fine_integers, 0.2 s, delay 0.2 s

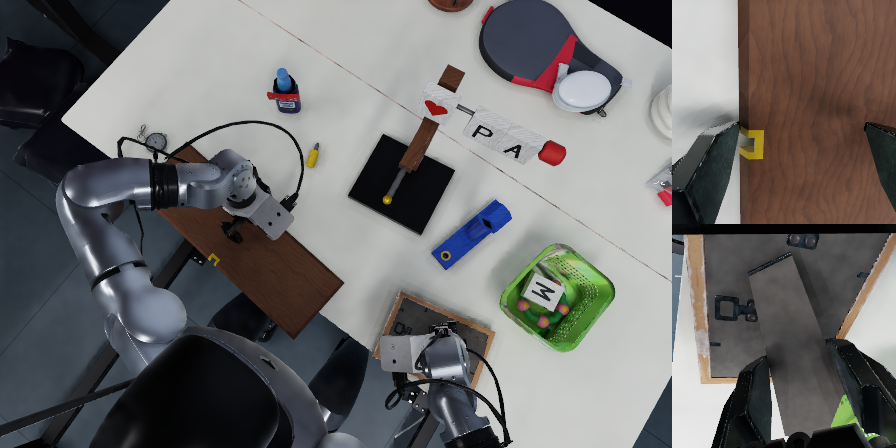R 221 -197 65, 21 -14 -97, 76 64 7, 39. L 197 183 20, -18 -16 -97, -98 2 18, 70. Camera 137 -44 833, 18 13 -98, 59 -81 0
22106,-19729,6516,12288,26158,-610,3894,19742,18339,1954,20426,-20558,-140,6992

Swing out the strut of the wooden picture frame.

22386,-19880,7917,12191,25907,-553,0,19747,18337,1956,20443,-20567,-117,7006
